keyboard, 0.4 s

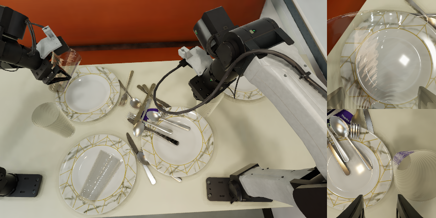R 96 470 279, -16 97 20, 77 0 63, 34. L -348 524 404, 36 88 32, 61 3 -79, 74. Camera 688, -2 90 44, 100 2 0

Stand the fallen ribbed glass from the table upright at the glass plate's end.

R> a34 f37 s4 k2 q10 l2 x6 L> a46 r4 w9 i5 q5 l7 x20
